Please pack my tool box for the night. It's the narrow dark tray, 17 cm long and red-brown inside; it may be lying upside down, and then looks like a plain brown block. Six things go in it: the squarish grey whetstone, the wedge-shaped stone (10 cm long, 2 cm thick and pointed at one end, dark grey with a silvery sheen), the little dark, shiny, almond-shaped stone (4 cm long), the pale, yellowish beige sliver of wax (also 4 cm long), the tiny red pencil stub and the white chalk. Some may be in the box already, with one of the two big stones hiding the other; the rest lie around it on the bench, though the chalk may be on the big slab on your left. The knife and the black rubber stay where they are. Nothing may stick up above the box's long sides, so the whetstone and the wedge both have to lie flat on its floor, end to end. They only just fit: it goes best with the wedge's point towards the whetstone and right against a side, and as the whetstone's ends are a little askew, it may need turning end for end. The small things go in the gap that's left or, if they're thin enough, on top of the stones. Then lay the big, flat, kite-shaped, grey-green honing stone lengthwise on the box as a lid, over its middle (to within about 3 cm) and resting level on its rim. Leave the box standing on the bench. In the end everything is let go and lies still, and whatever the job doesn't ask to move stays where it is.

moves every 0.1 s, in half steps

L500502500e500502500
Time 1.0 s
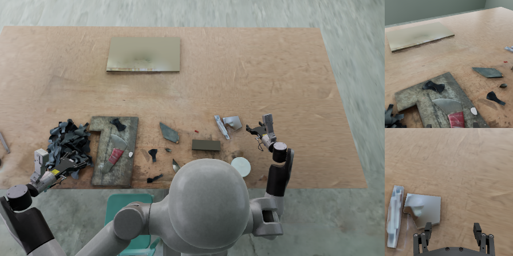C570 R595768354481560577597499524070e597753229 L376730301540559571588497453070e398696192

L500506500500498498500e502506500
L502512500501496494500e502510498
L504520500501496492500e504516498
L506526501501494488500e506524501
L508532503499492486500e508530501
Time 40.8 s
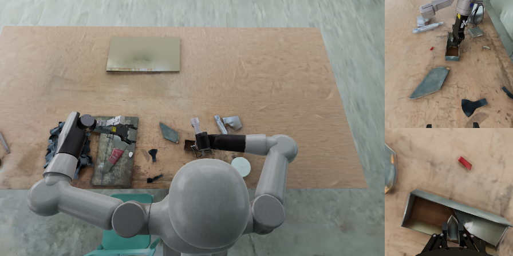C570 R515789326495599516598501521017e594705302 L429758334570571500500500400069e385684260

hold
R502500500500500500514
R502500502500500500508
R502500502500500500505
hold
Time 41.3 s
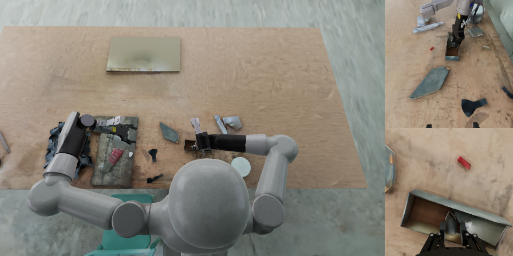C570 R515789326495599516598501521025e595705302 L429758334570571500500500400069e385684260

hold
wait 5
R500484500
R500468498500498500500
R503458488498474500500
R510456479496452500500
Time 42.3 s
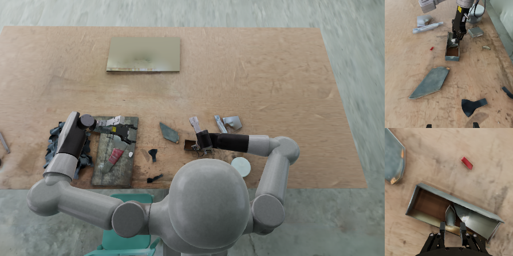C570 R516782325494599515594501535025e597705300 L429758334570571500500500400069e385684260

R520466478498432498540
R523480472498416498540
R529484471496410496533e531464491
R531486469496408496514e522432500
R533486473499408494505
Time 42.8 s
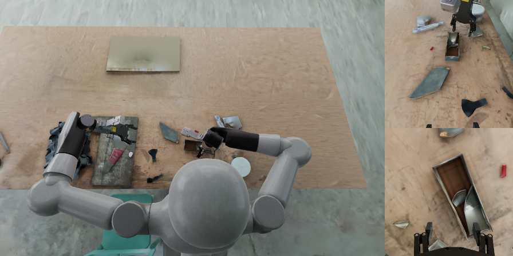C570 R520778318486599506547501588068e604697298 L429758334570571500500500400069e385684260

R540486466499396490500e493360509
R552486459501378486500e479336506
R563486450502360482500e470328499
R580488441502342476500e467336493
R597490435503330472500e467356487
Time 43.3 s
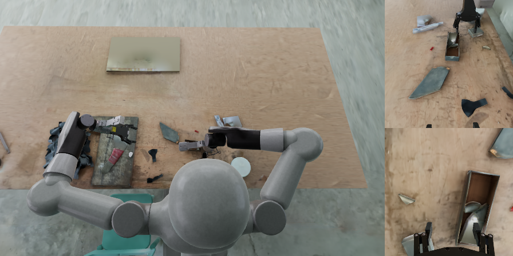C570 R518776314480598502495497600068e602678300 L429758334570571500500500400069e385684260

R609494434505330466500e476386482
R610498442509340467500e486420483
R591502453510358475500e498452484
R560504462507382487500
R536504463504402496500
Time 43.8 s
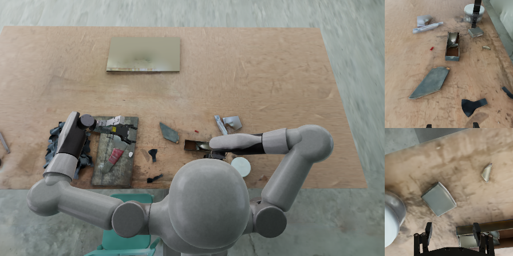C570 R536776302499600498402499519068e600663296 L429758334570571500500500400069e385684260

R531504467504406498500e529512489
R527518470502424498500e535536495
R515530471500444502500
R508532479498470500500
R507532487498492498500e513546507
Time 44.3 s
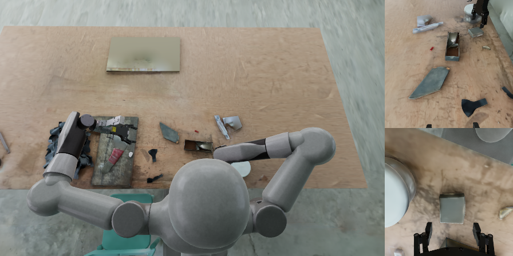C570 R541781297501600501406501467068e604667296 L429758334570571500500500400069e385684260

R503520494e516540504
R497508490
R498502496
hold
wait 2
R500508498
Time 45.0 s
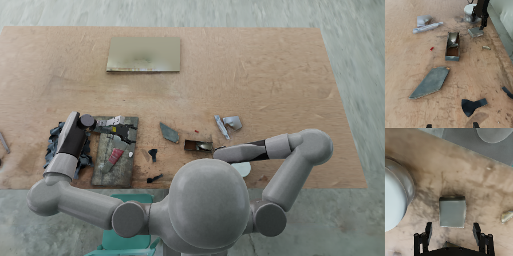C570 R541783297500600501406501467068e606672296 L429758334570571500500500400069e385684260

R500516498
R500530498e508540503
R500540498498500502500e512552503
R499538494
R500530496
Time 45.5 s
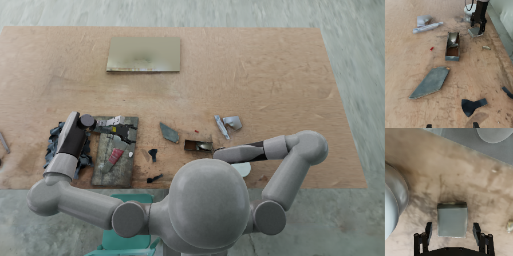C570 R541790297499600500406500466068e607679297 L429758334570571500500500400069e385684260

R500518496
R500512496e508528497
R500506498500498500468e511524495
R500504496500500500468
R500500500500500500478
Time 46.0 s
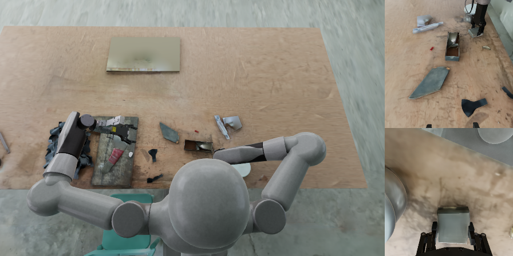C570 R541792296500600500406500466050e607683297 L429758334570571500500500400069e385684260

R498500500500500500488
R498500500500500500488
R500500500500500500488
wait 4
R500486500
R500474500
R493452507500508500490
R489436513502516500490
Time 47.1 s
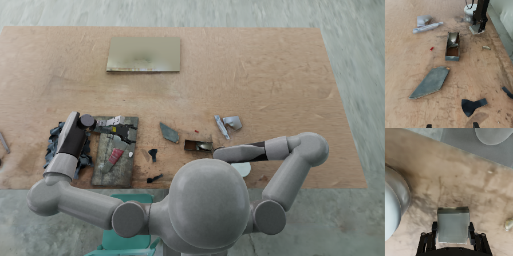C570 R540786296501600499405500470050e608680297 L429758334570571500500500400069e385684260

R473448530504538502490
R462468539502556502490
R456480544502566500490
R452484544500572500490
R450490541500570500490
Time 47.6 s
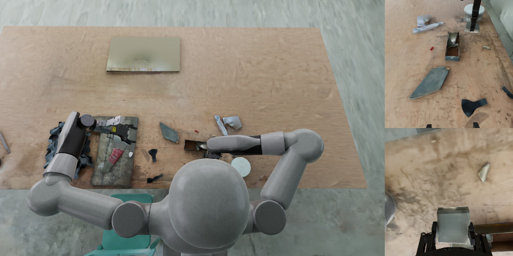C570 R532778305500600500402500521050e604679299 L429758334570571500500500400069e385684260

R452492544500568500490e455502524
R452496540500568500490e454502522
R453494546502568500490
R450500541500570502490
R450504541500572502490
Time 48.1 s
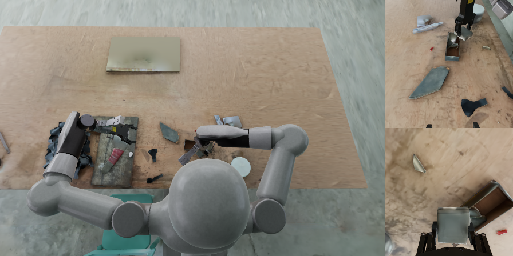C570 R519777317500600500442500582050e592684305 L429758334570571500500500400069e385684260

R450508539504570502490
R450508537506568503490
R451512533508566503490
R450514535510566503490
R470508537512552499490
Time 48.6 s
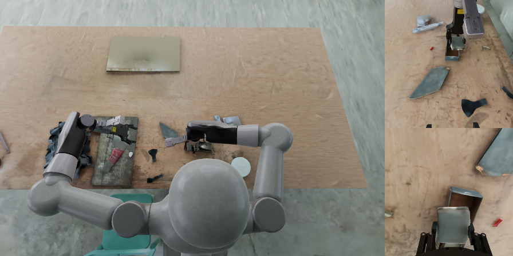C570 R507780325497600504493496600050e582689308 L429758334570571500500500400069e385684260

R482502538512546497490e443444509
R493500529511530495490e459460504
R498498520509514495490e478478502
R499498508
hold
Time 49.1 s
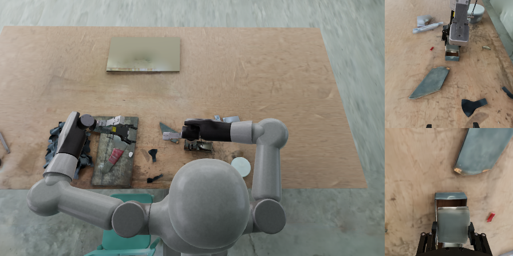C570 R505780329500600510510490599050e575683309 L429758334570571500500500400069e385684260

hold
hold
R502506500
R502512500500498500490
R502520500500496500490e482478500
R502522500e476472500
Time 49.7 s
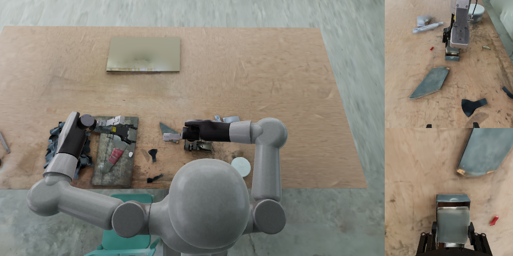C570 R505783328500600509508491599050e574681309 L429758334570571500500500400069e385684260

R504512504
R502506500
R498504498498500500490e480476498
R498504496494500499490e474468497
R499498506494498499490
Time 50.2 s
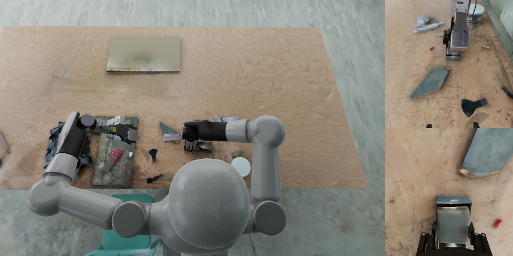C570 R505785328501600506508494599050e569676308 L429758334570571500500500400069e385684260

R499500506490498501490
R499502506490500501490
R499502506492500501490
R496502504e484490498
R493502505e482492498
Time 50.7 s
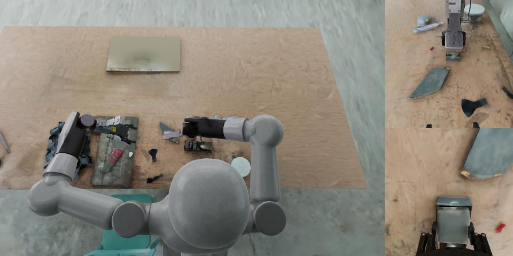C570 R505786328500600499507501600050e567675308 L429758334570571500500500400069e385684260

R492500503
R494500501
R496500498
R496500496
R497504494
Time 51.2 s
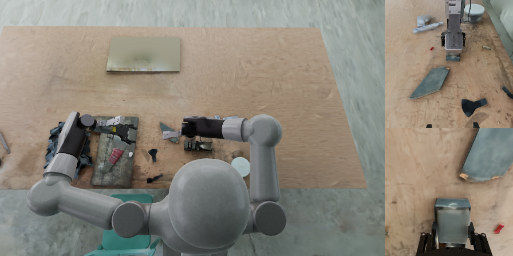C570 R504786328500600500507500600050e565674308 L429758334570571500500500400069e385684260

R495506493
R495506493
R494506495
R496502498
R496500498
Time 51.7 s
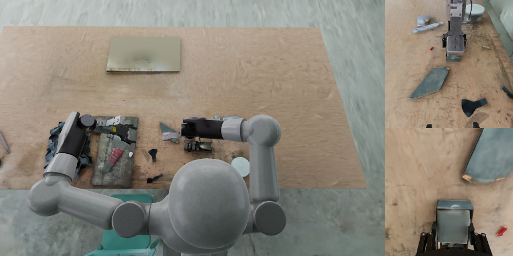C570 R504787327500600500507500600050e565675308 L429758334570571500500500400069e385684260

hold
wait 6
R500500500500500500514
R500500500500500500510
R500500500500500500507
hold
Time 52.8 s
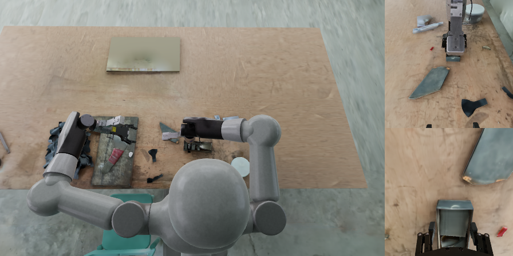C570 R503787327500600500507500600059e565675308 L429758334570571500500500400069e385684260

hold
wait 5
R502488502
R504474504500502500500
R515460534500514500500
R526454561500526500500
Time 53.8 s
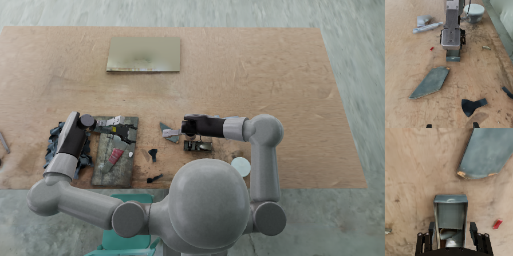C570 R505782331500600499513501599059e566673308 L429758334570571500500500400069e385684260

R539468596502538500464
R545486611502544500464
R543516591502536498475
R534538566500526500493
R517540530498514500500
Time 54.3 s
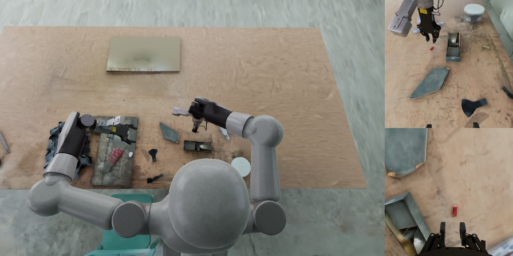C570 R513783352499600500541501591024e567677309 L429758334570571500500500400069e385684260

R507534511
R500518500
R504508500
hold
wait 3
R502514502
